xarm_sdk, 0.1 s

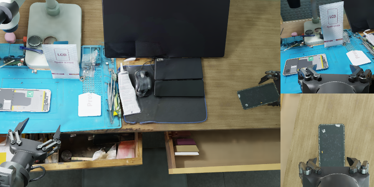R 406 -403 12, -1 3 -100, 97 23 0, 84. L 298 346 84, 79 -19 -59, -25 -97 -1, 89. Camera 143 189 846, 30 -15 -94, -5 -99 14
right.set_servo_cartesian([406.5, -403.4, 11.8, 180.0, -2.0, 103.3])
right.set_gripper_position(798)
left.set_servo_cartesian([298.1, 345.6, 83.5, -178.9, -53.9, -15.1])
left.set_gripper_position(850)

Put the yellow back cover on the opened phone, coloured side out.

right.set_servo_cartesian([406.7, -403.6, 6.9, 179.8, -2.0, 103.3])
right.set_gripper_position(787)
